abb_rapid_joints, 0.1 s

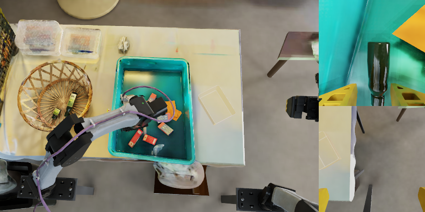R joints -12 77 97 -84 -7 -12, 274 -438 312, 44 3 -90, 3 -100 -2, 93. L joints -54 128 95 -68 -18 -73, 262 124 30, 14 33 -93, 32 -91 -27, 31. Camera -7 -13 1116, 30 2 -95, 6 -100 0
T_ROB_R: MoveAbsJ [-11.9,77.4,97.0,-83.9,-6.9,-11.9], vmax, fine, tool0;
T_ROB_R: g_MoveTo 93.0;
T_ROB_L: MoveAbsJ [-54.2,128.3,95.4,-68.2,-17.6,-73.3], vmax, fine, tool0;
T_ROB_L: g_MoveTo 31.3;

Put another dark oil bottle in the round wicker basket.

T_ROB_L: MoveAbsJ [-53.8,128.7,94.6,-65.2,-17.6,-72.3], vmax, fine, tool0;
T_ROB_L: g_MoveTo 30.7;
